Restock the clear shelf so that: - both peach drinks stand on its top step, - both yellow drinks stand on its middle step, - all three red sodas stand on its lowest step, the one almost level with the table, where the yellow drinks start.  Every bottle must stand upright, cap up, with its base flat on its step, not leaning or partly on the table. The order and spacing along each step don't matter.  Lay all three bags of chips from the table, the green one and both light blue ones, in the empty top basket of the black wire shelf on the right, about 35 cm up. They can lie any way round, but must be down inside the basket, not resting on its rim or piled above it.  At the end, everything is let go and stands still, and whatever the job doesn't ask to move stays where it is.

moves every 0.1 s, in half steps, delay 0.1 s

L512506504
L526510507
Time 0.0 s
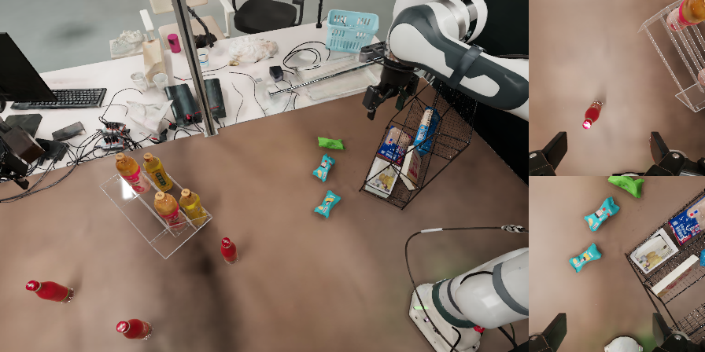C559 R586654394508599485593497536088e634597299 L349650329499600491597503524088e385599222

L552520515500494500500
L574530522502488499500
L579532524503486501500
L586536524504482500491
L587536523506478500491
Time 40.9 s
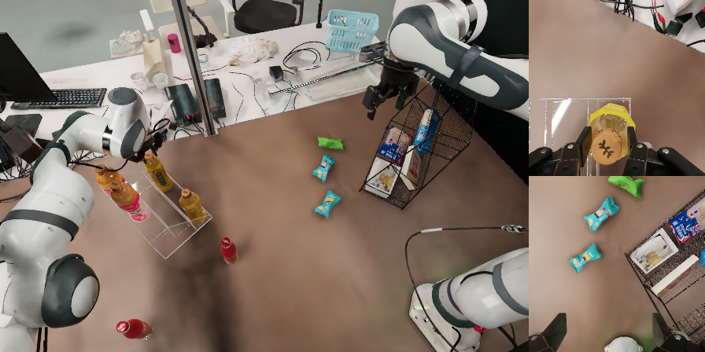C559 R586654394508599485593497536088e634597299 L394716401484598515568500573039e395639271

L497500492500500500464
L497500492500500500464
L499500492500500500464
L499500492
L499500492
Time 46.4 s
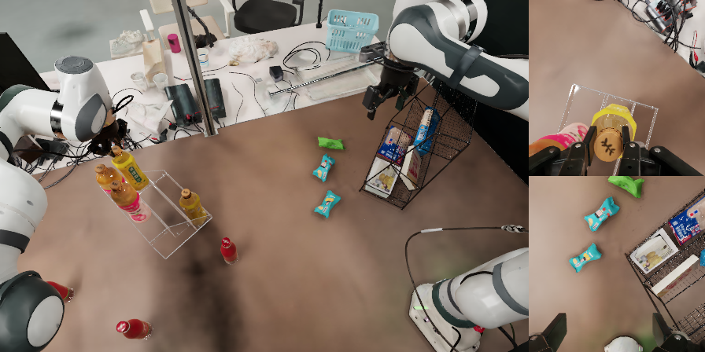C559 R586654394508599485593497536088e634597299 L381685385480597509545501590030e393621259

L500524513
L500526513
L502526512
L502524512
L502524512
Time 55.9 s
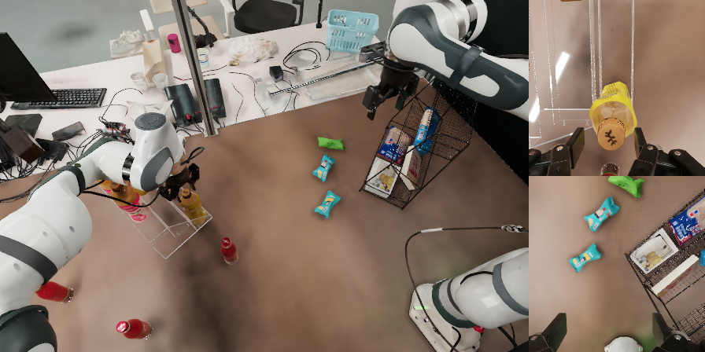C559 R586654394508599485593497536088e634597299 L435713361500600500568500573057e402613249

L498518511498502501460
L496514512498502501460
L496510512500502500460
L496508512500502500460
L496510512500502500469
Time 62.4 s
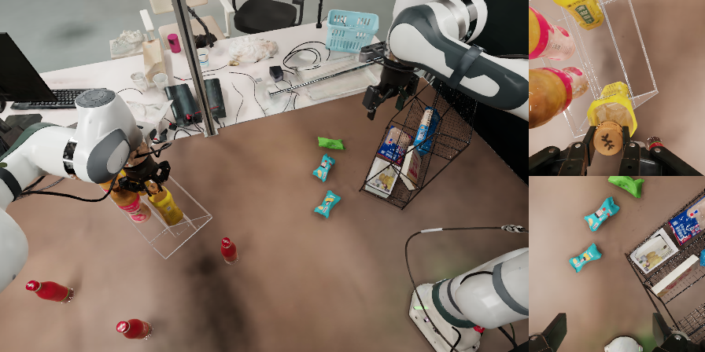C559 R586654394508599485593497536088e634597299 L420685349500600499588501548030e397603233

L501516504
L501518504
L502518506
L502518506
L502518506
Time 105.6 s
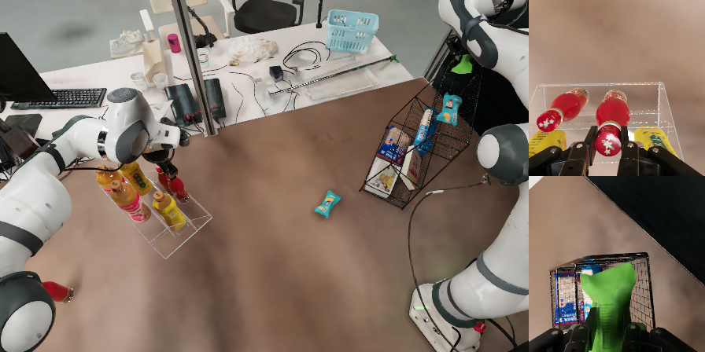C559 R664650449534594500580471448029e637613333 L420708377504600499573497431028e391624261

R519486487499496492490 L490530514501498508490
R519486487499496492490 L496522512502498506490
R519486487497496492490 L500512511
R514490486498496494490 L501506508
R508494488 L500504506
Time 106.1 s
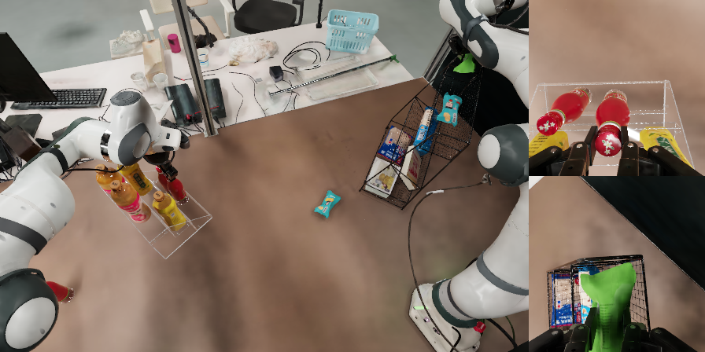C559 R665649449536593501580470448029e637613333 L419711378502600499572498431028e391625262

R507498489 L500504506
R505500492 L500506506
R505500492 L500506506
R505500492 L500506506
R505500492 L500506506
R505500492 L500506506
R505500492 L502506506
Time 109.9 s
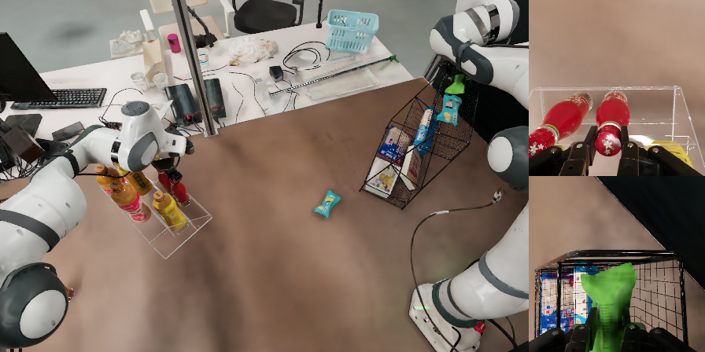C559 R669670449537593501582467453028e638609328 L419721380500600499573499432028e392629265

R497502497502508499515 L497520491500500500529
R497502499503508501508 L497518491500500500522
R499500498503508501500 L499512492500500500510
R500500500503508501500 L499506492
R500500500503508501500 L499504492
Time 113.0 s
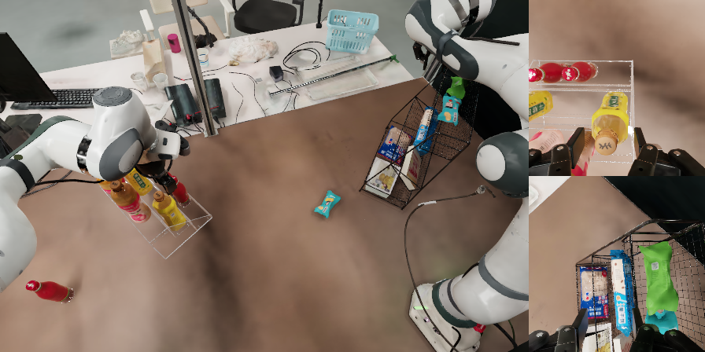C559 R640656449536593507580473446049e631609327 L426684352497600501575503433056e395604235

R431530429497500514500 L461468416495506493500
R440526441498500511500 L465472428497506492500
R437526438499500513500 L460474427498506494500
R432528438499500513500 L457476424498506494500
R426530432497500516500 L454478421497506492500
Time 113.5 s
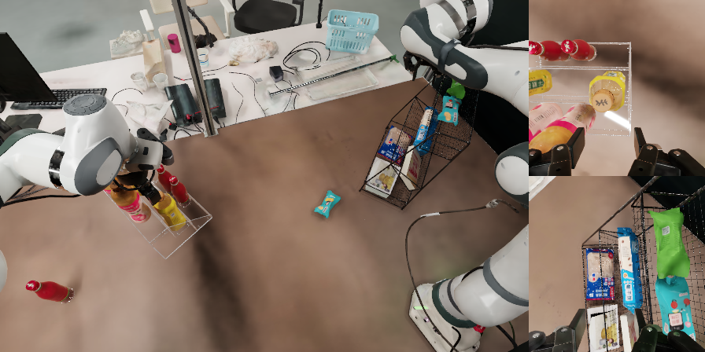C559 R630660439532595506581476447053e632604317 L418680341497600500575503434056e396599223

R438526442499500513500 L462480433499506492500
R436532443499502513508 L458488432499506492500
R436540443497502516508 L456498433499508492500
R430550438497502516507 L451506431499508492500
R443542449497502516500 L462506444502506493500
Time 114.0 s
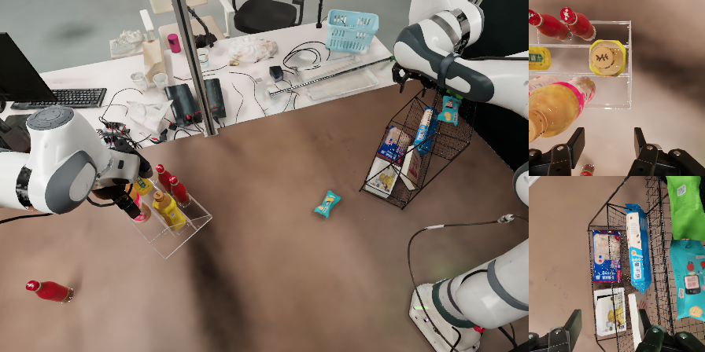C559 R620665429528596505582479447061e633600310 L407679330497600499575502434056e397596212

R443548449499502515500 L460510449502506493500
R443552449499502515500 L457514452502506493500
R439560444497504516500 L450518450502506493500
R448548451497504514500 L459514460503506490500
R446550452497504514507 L456514461503506490500
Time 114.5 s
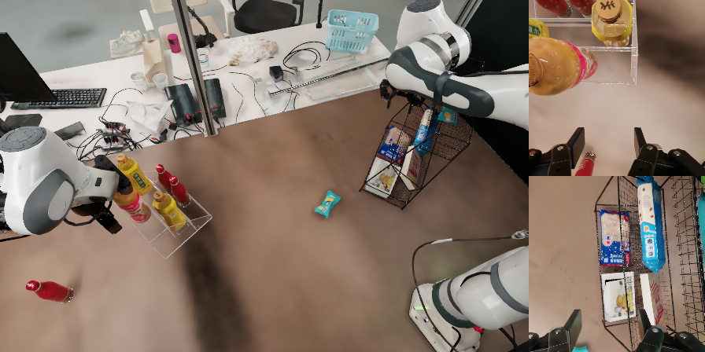C559 R611675420524597505583482447062e635599304 L396683322496600498575502434056e397595204

R443550451499502513507 L454516462504506492500
R438556446499504515507 L445518461504506492500
R447546454499504513500 L458512467504506492500
R446546452497504514500 L456514467504506492500
R445548450497504516500 L453514466504508492500
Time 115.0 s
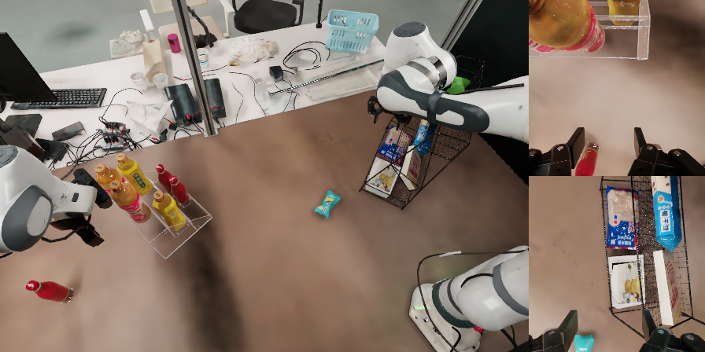C559 R604685413521598504583484447069e635598301 L385687316497600498575501434056e397595199

R440554448497504516500 L446516464504508492500
R449544455499504513500 L457512469504506492500
R448544451499504513507 L453512471504506494500
R443546451497504514507 L450514469504506494500
R439550446497504514506 L443516466504506494500
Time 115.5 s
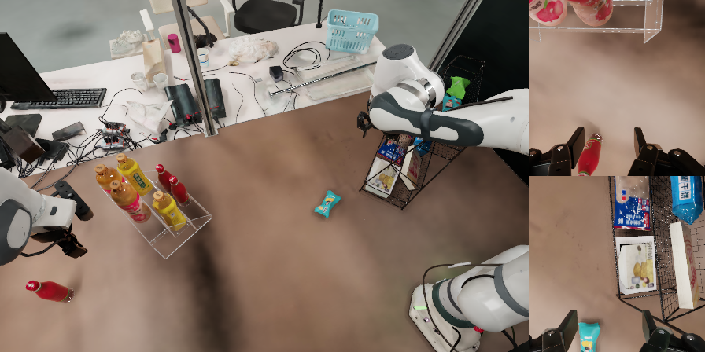C559 R595696405517598503584487447073e635597298 L373693310498600498575500434056e397595196

R450540457497506514500 L451512471503506497500
R447542456497506514500 L448512470503506497500
R445544454497506514500 L445512471504508499500
R441550449497506514500 L434514467504508499500
R448540457498506511500 L445510471504508499500
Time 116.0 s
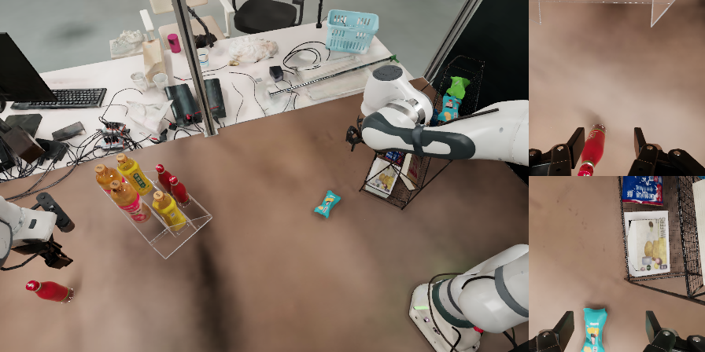C559 R587706396513599502584490446076e635597297 L361698304500600498575499434056e396595195

R447542456498506511507 L440512469502508499500
R445544456497506514507 L438512470503508501500
R440552452497506514506 L428516467503508501500
R449542461496506512500 L441512473503508501500
R447546460496506512500 L438514472501508502500
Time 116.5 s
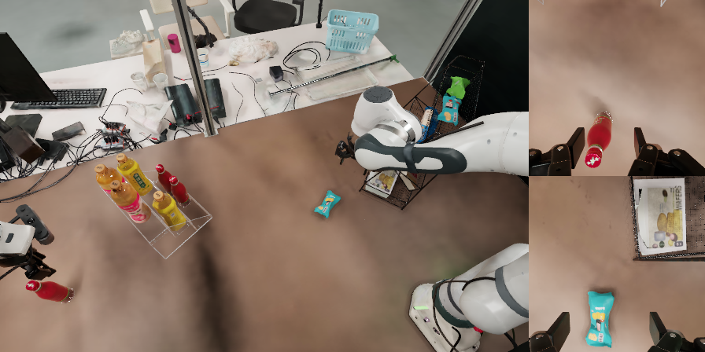C559 R579716388509600502584494446082e633597297 L349702298501600499575499434056e395595195

R443550461496506512500 L436516472501508502500
R438558459496506512500 L430520473501508502500
R445552467495506510500 L439518478501508502500
R450552474495506508506 L448522485501508502500
R457548482495508508506 L459522492500508500500
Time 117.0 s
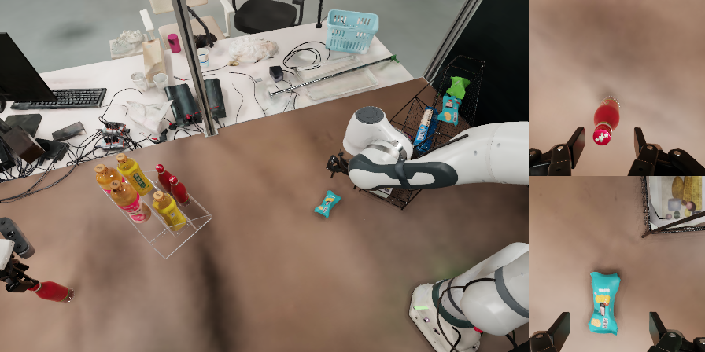C559 R571725379505600502584497446082e631597297 L338706292500600500575500434056e394595194

R461544487495508508505 L464522496498508501500
R464540488496506508500 L469520497498508501500
R467534491496506508500 L471518498498508501500
R469526492496506508500 L474514499498508501500
R473522497496506506500 L478512499500508500500
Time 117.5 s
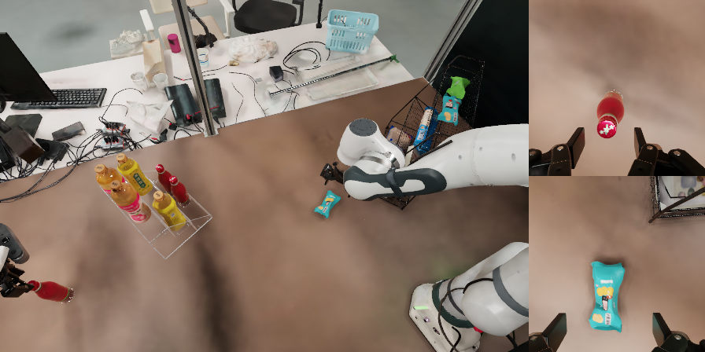C559 R567733376503600502584499445088e628598300 L334710290501600500575500434056e392595196

R477520500496506506500 L482512502501508502500
R480520503496506506500 L486514503501506502500
R480522503496506506500 L488516502498506501500
R480524503496506506500 L487516500498506501500
R482518502495506504500 L486512503498506501500
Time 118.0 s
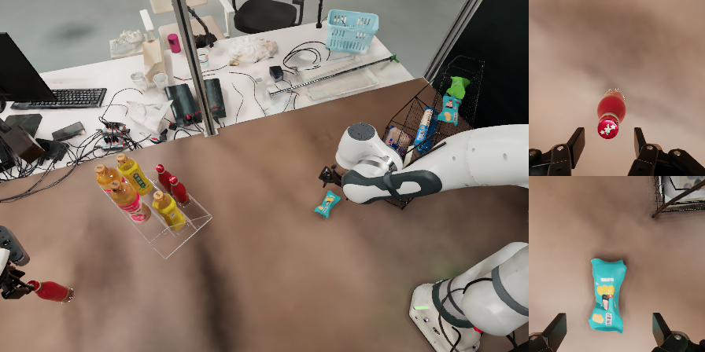C559 R566736375502600502584499445088e627599301 L333712290501600500575500434056e391595198

R482514502495506504500 L486506503501506502500
R481508505496506506500 L487502505501508502500
R481504505498506505500 L488500502501508502500
R481504505498506505500 L488498502498508501500
R482504504498506505500 L488498502498506501500
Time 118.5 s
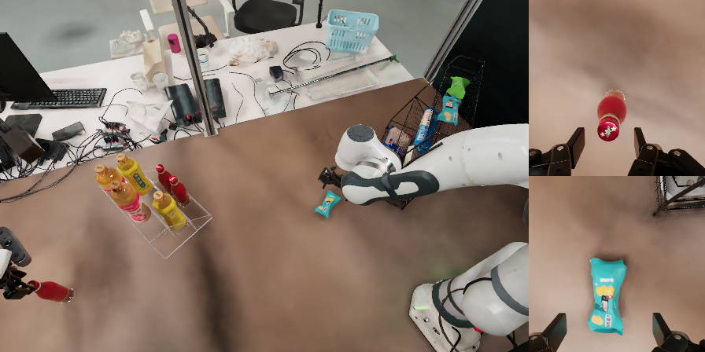C559 R566738375502600502584499445088e626599302 L333714290500600500575500434056e391595198

R482504504497506503500 L488498502498506501500
R482504504497506503500 L488498502498506501500
R482504504495506504500 L488498502498506501500
R482504504495506504500 L488498502498506501500
R482504504495506504500 L491498503500506500500
R482504504495506504500 L491498505
R482504504495506504500 L496498506
R482504504495506504500 L498498507
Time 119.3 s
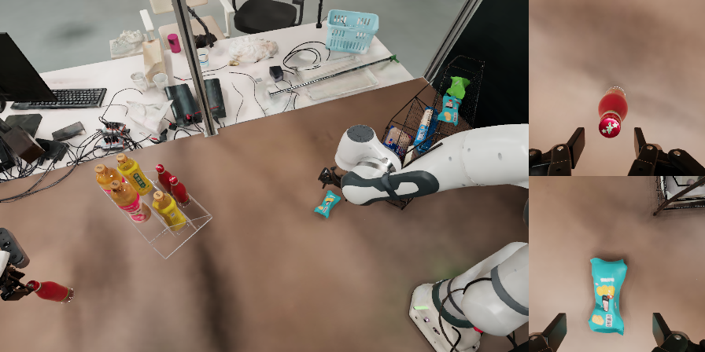C559 R566738375502600501583499445088e626599302 L331714290500600500574500432056e391595199

R485502506 L498498507
R488502509 L498498507
R492500507 L498498507
R496500506 L498498507
R497498503 L500498504
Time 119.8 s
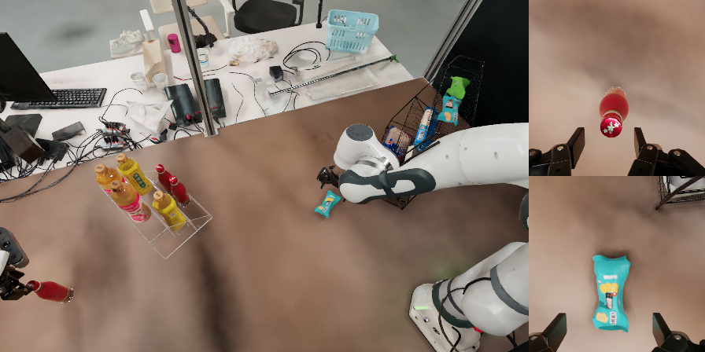C559 R565738375500600500582500443088e625600303 L331714290500600500573500432056e390595199

R497498503
R497498503
R497498503
R497498503
R497498503
R499498503
hold
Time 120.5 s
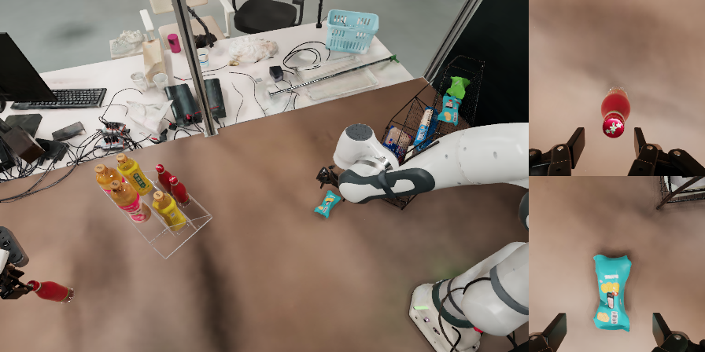C559 R564738375500600500582500442088e625600303 L331714290500600500573500432056e390595199

hold
hold
hold
R503512501500498500495 L503506501
R500526500500498500495 L503514501
R497556499500498500485 L503526503
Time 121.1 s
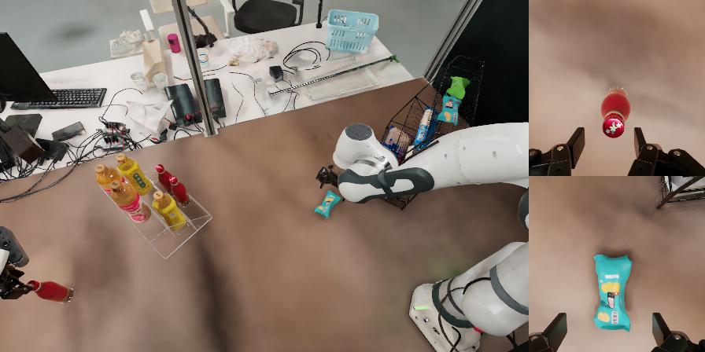C559 R564739375500600500582499442085e625600304 L331714290500600500573500432056e390595200

R496580500503498501490 L502538506
R496582500503498501490 L500540506
R499590498 L502542506
R502592499 L503542503
R501568502 L503530503
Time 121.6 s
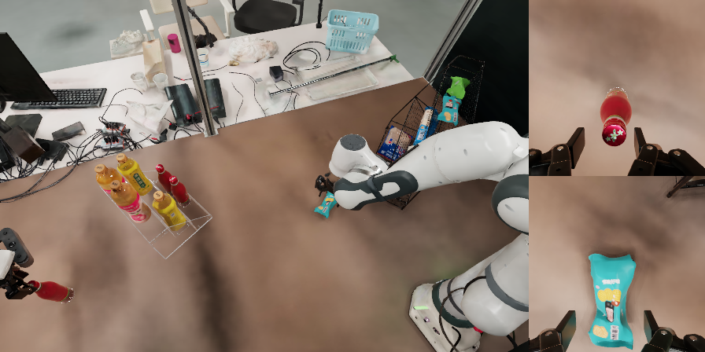C559 R563752374500600499582499443072e619604311 L331719291500600499573499432056e388595203

R501552502 L504526500
R500538504 L504522500
R500526506 L504520500
R501520508 L506518500
R501512508504500500460 L506514500503500501460
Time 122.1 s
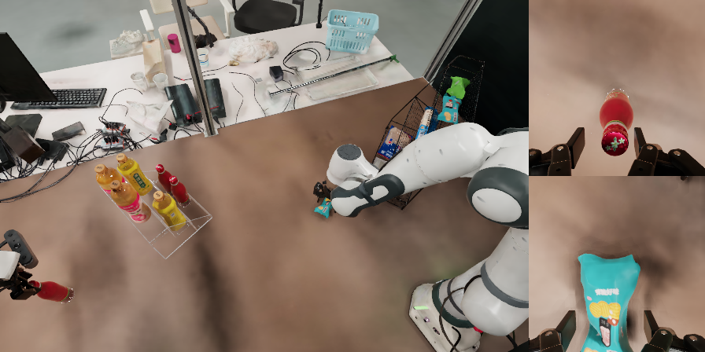C559 R563761374500600498582499443072e615608317 L330722291500600499573499432056e387595205

R501506508504500500460 L506512500503500501460
R501502508504500500460 L504508500503500501460
R503500508504500500460 L504508500503500501460
R502500506504500500460 L504508499503500501473
R504500505504500499460 L504508499503500501473
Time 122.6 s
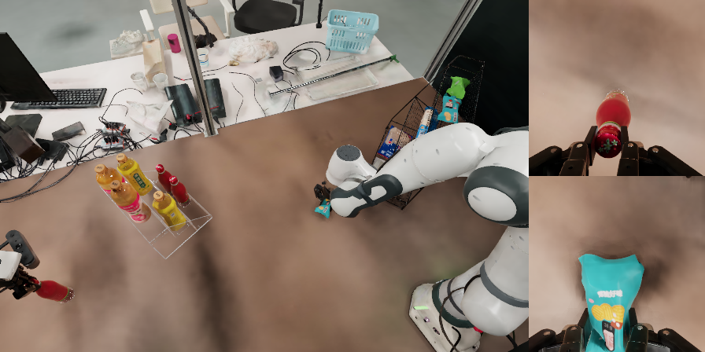C559 R563763374500600498582499443040e614609318 L331723291500600498573499431028e387595206

R506500504504500499460 L504508499503500501473
R506500504504500499460 L504508499
R506500504 L504508499
R506500504 L504508499
R505500502 L504508499
R505500502 L504508499
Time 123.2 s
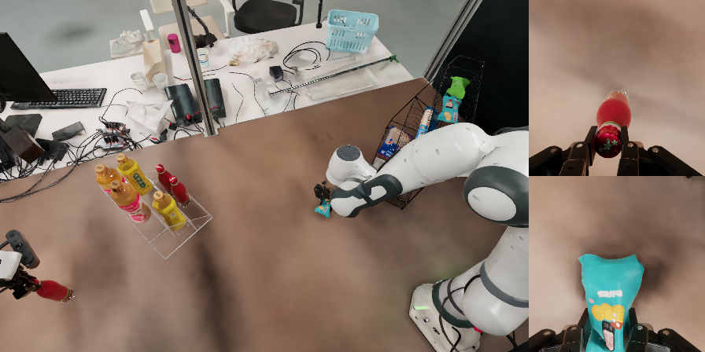C559 R563763374500600499582499442040e614609317 L331723291500600499573499431028e387595206

R504490500 L506494498
R504480500 L506480498
R504454499 L522456502
R504428500 L539430507
R513392500 L576408517
R523366498500498496490 L607394524
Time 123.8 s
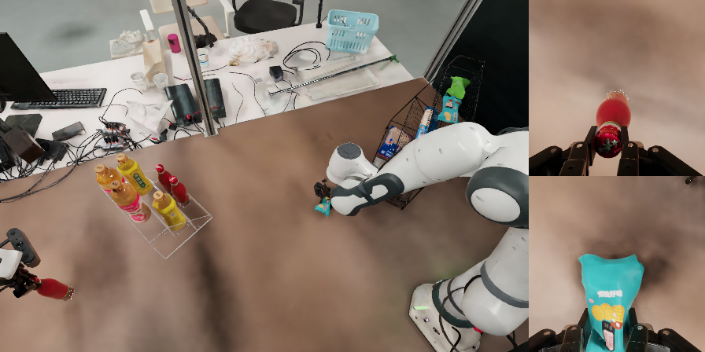C559 R563759376499600499582500442040e616607316 L333720293500600499571500430028e388595204

R538354499498496494490 L633392532502494499490
R551352500498496494490 L645394534503494497490
R559356504497494492490 L647398533503492497490
R563362504497492492490 L641400531501492497490
R563366504497490492490 L640402532501492497490
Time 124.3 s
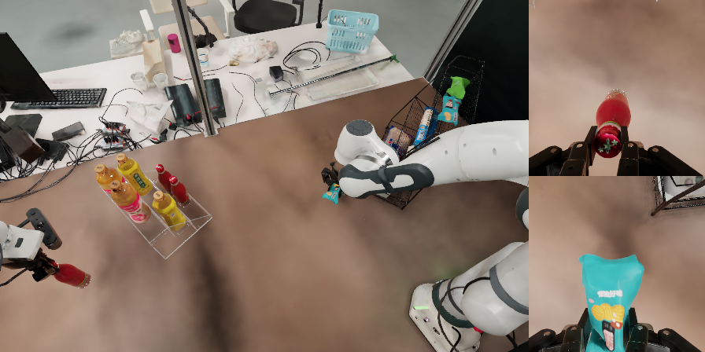C559 R568735377502600498581497441040e626600303 L355704300499600500571501429028e396595194

R562370507497490492490 L640402532501494497490
R562370507497490492490 L640402532500494496490
R561370509497490492490 L640402532499494496490
R561370509497490492490 L637402530499492496490
R561370509497490491490 L638402532499492496490
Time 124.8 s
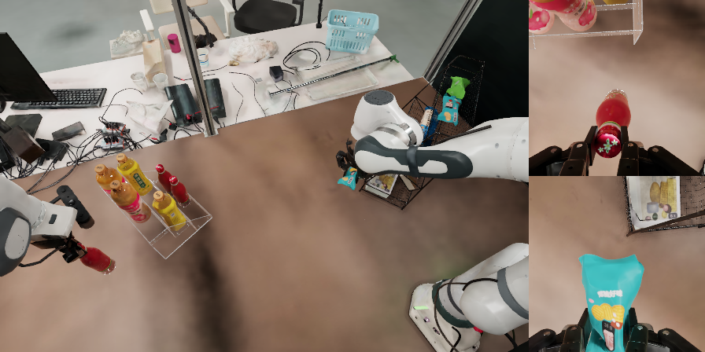C559 R577712379506600495582492443040e636596293 L380688307498600500571501429028e400596190

R554384508497492492490 L626416528499492496490
R550396507497492492490 L612432527499494496490
R545408507497492492490 L601446525498494494490
R536436504500492494490 L571464519496492495490
R534438505500492494490 L574478522495492493490
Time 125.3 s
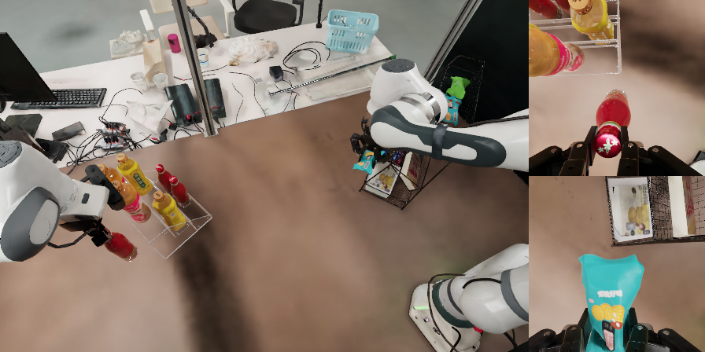C559 R585693381509599492582488444040e640595287 L400675312497600502571503429028e402596191

R536434504498490494490 L582486525495492493490
R540424504498490494490 L598490528496494495490
R536432504498492494490 L585490522496494495490
R537428503500492494490 L586490526496494495490
R539426503498492494490 L585488528496492495490
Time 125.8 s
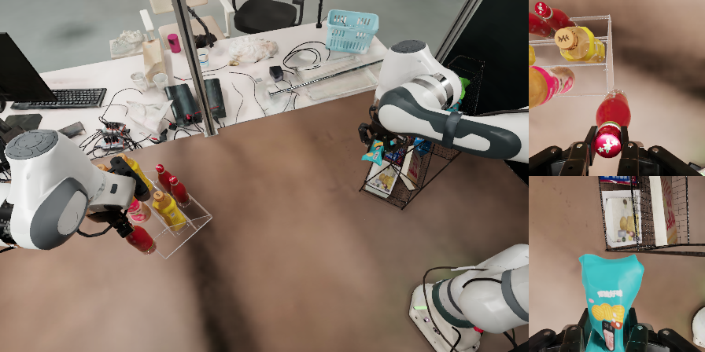C559 R589683382512599491582485445040e642595286 L414674317498600502571502429028e401595196

R542420504498492494490 L592488534497492497490
R536432504499492496490 L577490529497494497490
R537430503500492496490 L573498537496494500490
R537428503498492494490 L569506547496494500490
R541420502498492494490 L572514557496494501490
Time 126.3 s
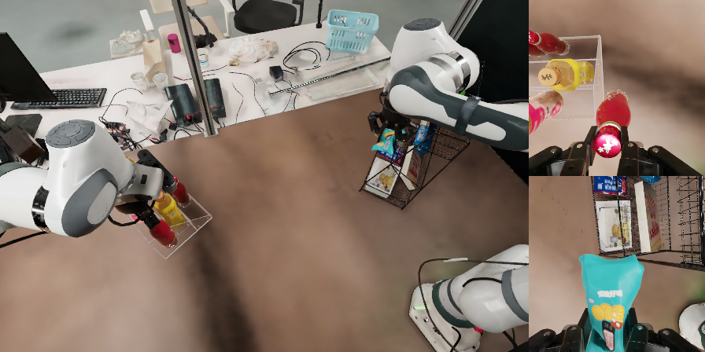C559 R593672383514599490582483446040e642595286 L428675322501600501571500430027e401596204

R535432502498492494490 L557512549497494503490
R538434505498492494490 L554516559499494503490
R541434506498490494490 L551518569501494504490
R543430507497490492490 L555520580501494504490
R537442508498492494490 L546516568501494504490
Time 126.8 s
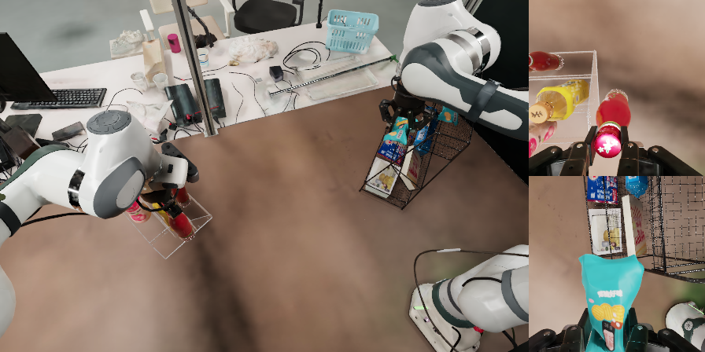C559 R599660384516598489583481447040e643595286 L439679330501600499571499430027e399597217

R544452509497492492490 L539518575501494502490
R552462513497492491490 L527520586501494504490
R561466516494490489490 L523522596501494504490
R550474515495492491490 L521518580501494504490
R558476519494490489490 L506524579501494504490
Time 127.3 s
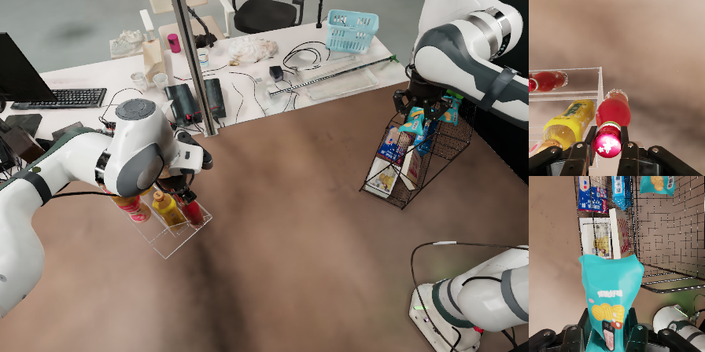C559 R606653385519597488583477449040e643595286 L444684343502600499571498429027e398602232

R565480521493490488490 L487526580500492504490
R577480523491490486490 L472528585500492506490
R563482519492492490490 L475520571500492506490
R565482521493492492490 L473534559500494506490
R572482520495492491490 L471546549500496506490
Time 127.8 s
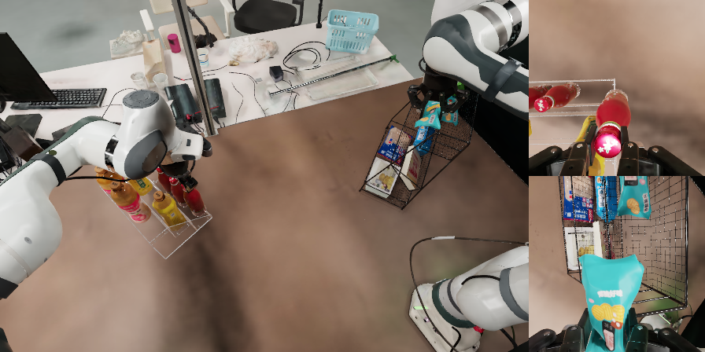C559 R617650388525596486582472451040e643595288 L441691356503600499572498431027e396609244

R579482522495492491490 L464556545500498506490
R561484516496492495490 L473540536502498506490
R552488513496492495490 L478542532502500506490
R543490512497492497490 L484538525504500505490
R540492511497494497490 L485536523505500507490
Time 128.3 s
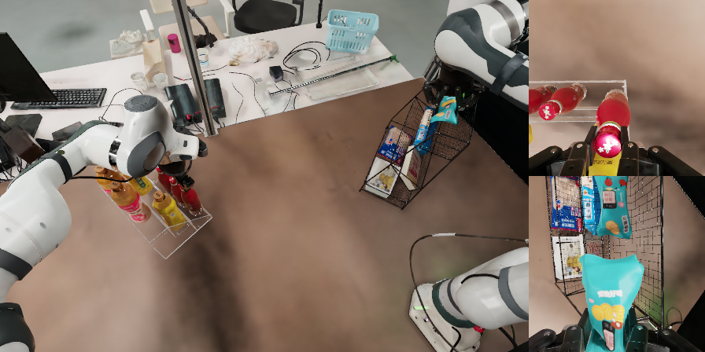C559 R628649391527595485582469452040e643595289 L436701362503600498573497432027e395613251

R538492510497494497490 L485536518505502507490
R534492511497494497490 L486532514503502508490
R529492510499492496490 L486526509503502508490
R525492510499492496490 L488520509503500508490
R523494511499492496490 L490518508503500508490
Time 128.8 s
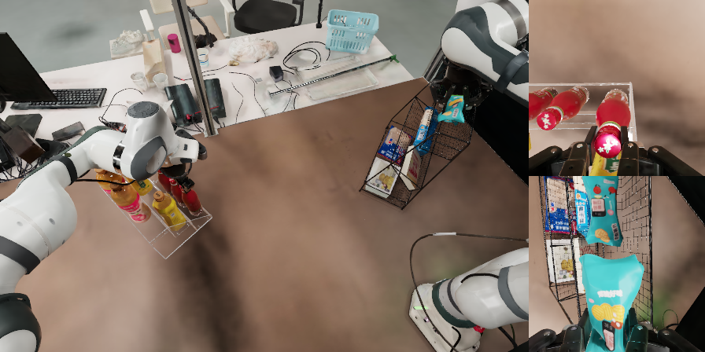C559 R633649392527595484582468452040e644595289 L435708364503600498573497432027e394616253

R521494511499494498490 L491516505503502508490
R523494511499494498490 L491518505503502508490
R521496511499494498490 L491518505505502507490
R519494510499492498490 L493512505505500507490
R514494510499492498490 L492506503503500508490
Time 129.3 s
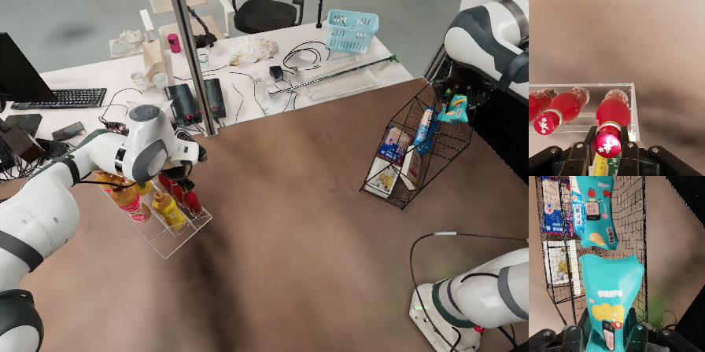C559 R636649392527595484582468452040e644595289 L434711365503600498573496432027e394617254

R510494511499492498490 L492500503503500508490
R510494509501492497490 L492498503503500508490
R510494509501492497490 L492498503503500508490
R510494509499492498490 L492498503503500508490
R510494509499494498490 L494498502503502508490
R509494507499494498490 L497498503502500506490
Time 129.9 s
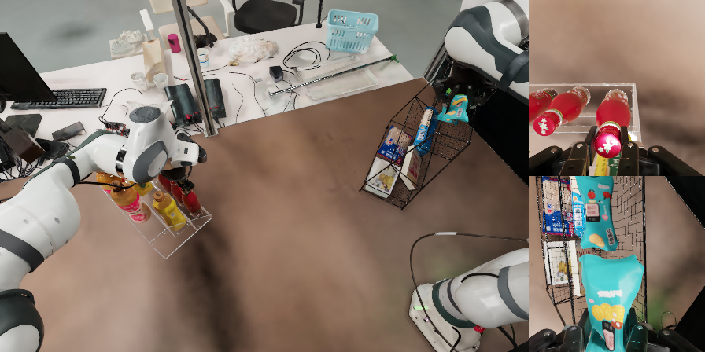C559 R636649392527595484582468453040e644595289 L433712365502600498573497432027e394617254

R509494507499494498490 L499496503
R509494507499494498490 L499496503
R509494507499494498490 L499496503
R509494507499494498490 L499496503
R509494507499494498490 L499494503
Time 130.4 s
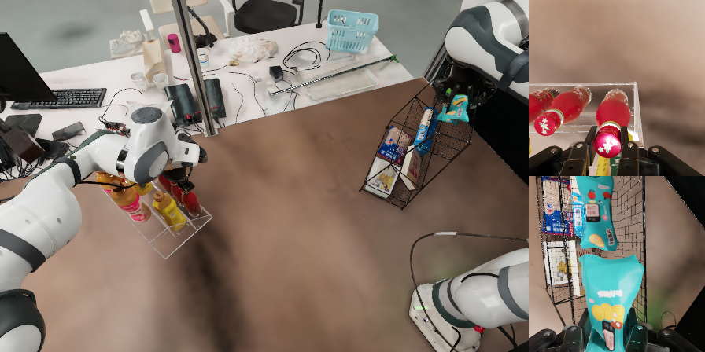C559 R636649393527595484582468453040e644595289 L433712365501600499573498431027e394617254

R507496506 L498494501
R503498503 L498494501
L498494501
L498494501
L500494500
L500496500
L499496498
L497496499
L497496499
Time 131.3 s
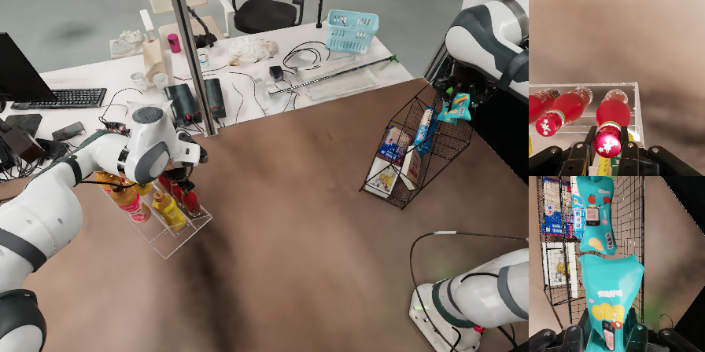C559 R637649393528595484583468455040e644595290 L433712365501600499573499431027e395617254

L497496499
L497496499
L499496498
R495508493 L500502500
R495516487 L502508499
R493530481 L502524499
R495544476 L503538501
R498568477 L502548499
R501588478 L504554499
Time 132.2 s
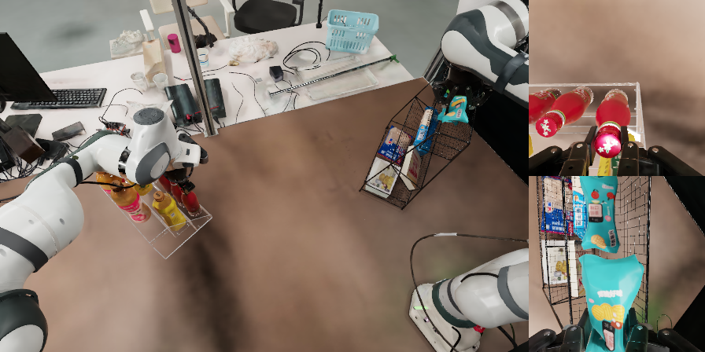C559 R636652393529594483584467457040e644595290 L433714366500600500573500431027e395617255

R502570478 L504544499
R504564475504504500490 L504536500
R504556475506506500490 L503530501
R504550475507506502490 L502528499
R504546475507506502490 L502528499
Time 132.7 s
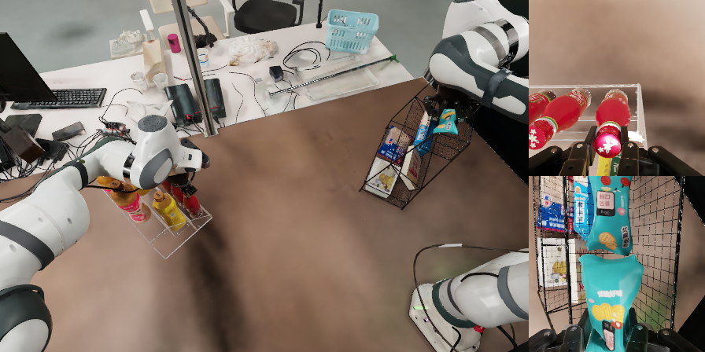C559 R636664393530594483584466458040e644595289 L433719366500600499573500431027e395619256

R504536475507506502490 L502526499
R502526476507506502490 L504524499
R501516478507506502514 L504520499500500500529
R501510478505506502514 L504516499500500500529
R501506480505506502514 L504514499500498500529
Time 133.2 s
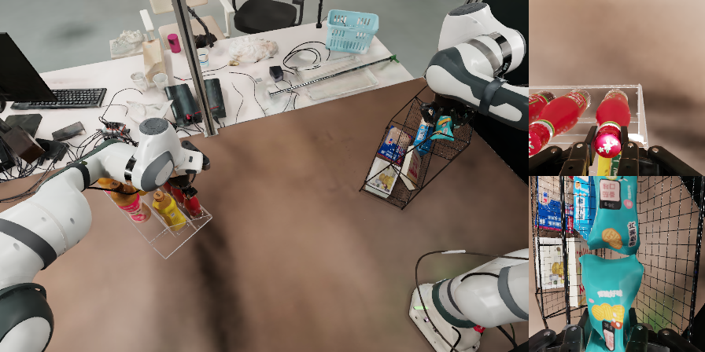C559 R637669392530594483584466458040e644595288 L433722366500600499573500431027e395619257

R501506480504506500508 L502514499500498500522
R498506482505506502500 L501514497500498500511
R498506482505506502500 L501514497
R498506482505506502500 L501514497
R498506482505506502500 L501514497
R498506482505506502500 L501514497
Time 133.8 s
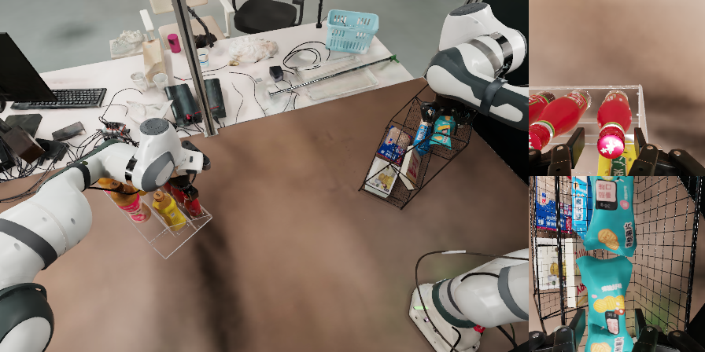C559 R637669392530594483584466458054e645595288 L433722366500600500573500431056e395619257

R498506482505506502500 L501512497
R496504484 L502508499
R496502489 L502504499
R494488496 L500492500
R492476501 L500482500
